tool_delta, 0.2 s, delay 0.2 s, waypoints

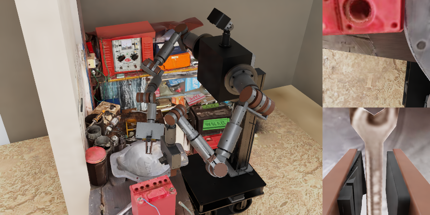R -66 1149 1279, -8 72 -69, -99 -1 10, 12. L 42 1099 1103, 1 100 -1, -34 1 94, 72. Camera 1358, 0 56 83, 100 0 0

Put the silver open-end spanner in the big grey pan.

R481501527500505499488 L500500500500500500500
